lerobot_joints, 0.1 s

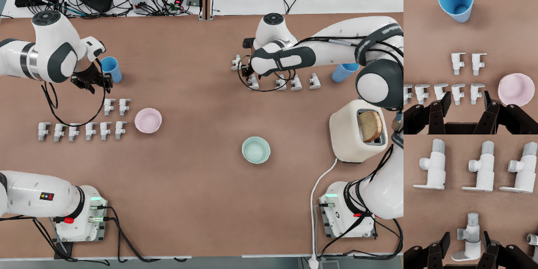R joints 21 37 9 -103 -7 139 27, 568 -210 40, -1 0 -100, 11 -99 0, 58. L joints -9 -16 -5 -148 -2 131 -14, 406 430 211, 0 0 -100, 2 -100 0, 58. Camera -88 40 1025, 35 0 -94, -1 -100 -1
{"right_j1.pos": 20.7, "right_j2.pos": 37.3, "right_j3.pos": 8.9, "right_j4.pos": -103.1, "right_j5.pos": -6.7, "right_j6.pos": 139.4, "right_j7.pos": 27.4, "right_grip.pos": 65, "left_j1.pos": -9.0, "left_j2.pos": -16.2, "left_j3.pos": -5.5, "left_j4.pos": -147.8, "left_j5.pos": -1.9, "left_j6.pos": 130.8, "left_j7.pos": -13.6, "left_grip.pos": 65}

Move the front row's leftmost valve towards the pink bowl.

{"right_j1.pos": 21.2, "right_j2.pos": 38.5, "right_j3.pos": 8.3, "right_j4.pos": -102.8, "right_j5.pos": -6.5, "right_j6.pos": 140.4, "right_j7.pos": 29.3, "right_grip.pos": 66, "left_j1.pos": -9.0, "left_j2.pos": -16.2, "left_j3.pos": -5.5, "left_j4.pos": -147.8, "left_j5.pos": -1.9, "left_j6.pos": 130.8, "left_j7.pos": -13.6, "left_grip.pos": 65}
